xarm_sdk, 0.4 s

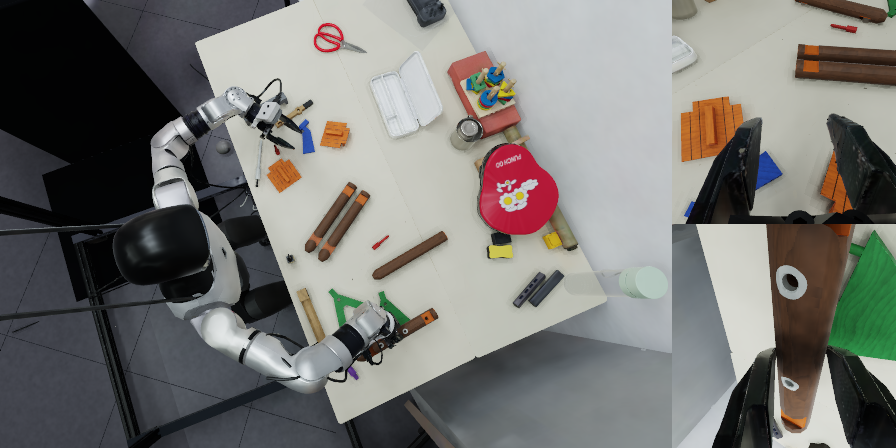R 344 -307 73, 32 -46 -83, -11 85 -51, 30. L 288 252 122, 60 -71 -37, -76 -65 0, 42. Camera 240 -160 1040, 7 17 -98, 93 -37 0
right.set_servo_cartesian([344.4, -307.0, 72.5, -148.4, 13.0, -164.9])
right.set_gripper_position(305)
left.set_servo_cartesian([287.7, 252.4, 121.7, 179.3, -68.4, -48.8])
left.set_gripper_position(429)

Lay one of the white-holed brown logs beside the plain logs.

right.set_servo_cartesian([332.4, -243.7, 78.9, -149.1, 12.8, -160.0])
right.set_gripper_position(173)
left.set_servo_cartesian([287.7, 252.5, 121.8, 179.1, -68.4, -48.6])
left.set_gripper_position(445)
